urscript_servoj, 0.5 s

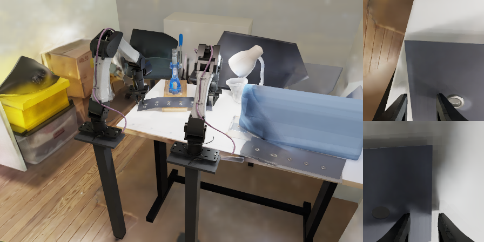R joints 5 133 102 -60 0 -13, 433 -188 23, -3 0 -100, 32 -95 -1, 24. L joints -9 109 64 -45 0 -27, 315 183 25, -1 -1 -100, 32 -95 0, 25. Camera -858 -477 816, 77 28 -57, 34 -94 0
servoj([0.0915, 2.3276, 1.7722, -1.0414, -0.0059, -0.2301]) # right
rq_move(186) # right
servoj([-0.1486, 1.9048, 1.1117, -0.7861, 0.0077, -0.4701]) # left
rq_move(185) # left

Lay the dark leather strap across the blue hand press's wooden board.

servoj([0.1262, 2.2751, 2.0447, -1.3472, -0.0003, -0.1983]) # right
rq_move(184) # right
servoj([-0.1507, 1.7708, 1.3157, -1.1253, -0.0007, -0.4723]) # left
rq_move(184) # left
